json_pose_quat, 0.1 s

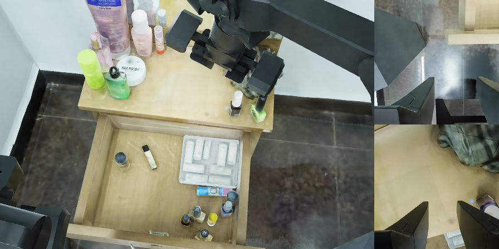R 319 -60 96, 22 7 -97, -32 -94 -14, 22. L 2 201 100, 14 1 -99, 1 -100 -1, 32. Camera -75 -60 684, 43 6 -90, 14 -99 0
{"right": {"position": [0.319, -0.060, 0.096], "rotation": [0.055, -0.978, 0.171, -0.104], "gripper": 0.022}, "left": {"position": [0.002, 0.201, 0.100], "rotation": [0.006, -0.998, -0.002, -0.069], "gripper": 0.032}}

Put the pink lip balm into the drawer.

{"right": {"position": [0.340, -0.034, 0.085], "rotation": [0.090, -0.978, 0.079, -0.171], "gripper": 0.023}, "left": {"rotation": [0.007, -0.998, -0.002, -0.069], "gripper": 0.033}}
